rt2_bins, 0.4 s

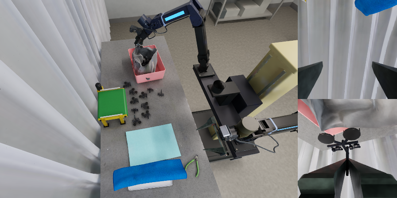R 431 -539 225, 57 -29 -77, 45 89 0, 4. L 247 251 290, 99 -1 -10, 0 100 -9, 86. Camera 514 405 934, -10 -53 -84, -98 19 0

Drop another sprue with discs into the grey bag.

0 128 128 129 128 129 128 164 128 128 128 128 128 128 0
